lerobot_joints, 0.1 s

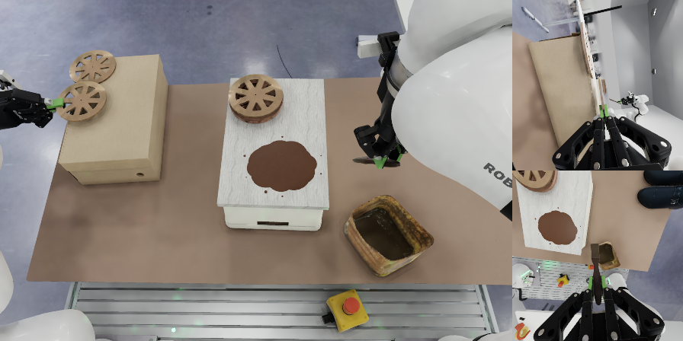R joints 15 -36 16 -127 9 92 18, 291 -186 341, -2 0 -100, 20 -98 -1, 20. L joints 17 42 27 -94 -83 58 54, 577 527 140, 19 -98 0, 1 0 100, 5. Camera -11 0 869, 47 4 -88, 0 -100 -4
{"right_j1.pos": 15.3, "right_j2.pos": -36.3, "right_j3.pos": 15.6, "right_j4.pos": -127.1, "right_j5.pos": 9.5, "right_j6.pos": 92.4, "right_j7.pos": 18.5, "right_grip.pos": 23, "left_j1.pos": 17.5, "left_j2.pos": 41.9, "left_j3.pos": 27.1, "left_j4.pos": -94.0, "left_j5.pos": -83.4, "left_j6.pos": 58.4, "left_j7.pos": 54.0, "left_grip.pos": 6}

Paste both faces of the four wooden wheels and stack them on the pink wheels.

{"right_j1.pos": 15.3, "right_j2.pos": -36.3, "right_j3.pos": 15.6, "right_j4.pos": -127.1, "right_j5.pos": 9.5, "right_j6.pos": 92.4, "right_j7.pos": 18.5, "right_grip.pos": 0, "left_j1.pos": 15.9, "left_j2.pos": 36.6, "left_j3.pos": 27.3, "left_j4.pos": -98.0, "left_j5.pos": -82.4, "left_j6.pos": 59.7, "left_j7.pos": 50.1, "left_grip.pos": 0}
